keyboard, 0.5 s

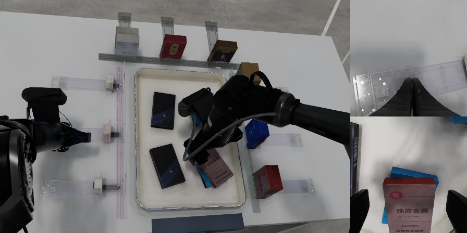R 218 668 279, 6 99 -9, 81 0 58, 77. L -93 701 305, 27 85 45, 96 -26 -8, 0. Camera 719, 19 87 46, 98 -21 0

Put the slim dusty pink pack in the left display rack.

R> d6 f18 s4 x1
